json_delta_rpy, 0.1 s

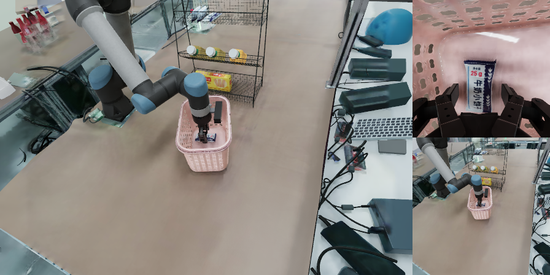R 532 -33 40, -3 8 -100, 31 -95 -9, 62. Camera 883 -595 763, -35 56 -75, 90 42 -11

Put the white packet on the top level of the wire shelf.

{"arm": {"position": {"x": 0.3, "y": -0.2, "z": -2.4}, "grip": 0.72}}
